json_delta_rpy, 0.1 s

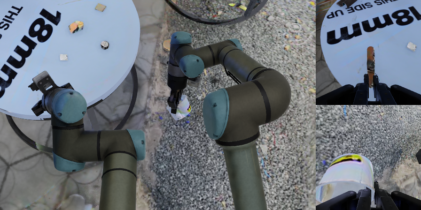R 549 1 200, -55 17 -82, -68 49 55, 7. L 519 405 575, 50 32 -80, 50 -87 -3, 10. Camera 2 173 1655, 37 -7 -93, -19 -98 0

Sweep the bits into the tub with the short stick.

{"right": {"position": {"x": 8.6, "y": 6.6, "z": 17.8}, "rotation": {"roll": 5.0, "pitch": -2.7, "yaw": 2.5}, "grip": 0.00}, "left": {"grip": 0.00}}
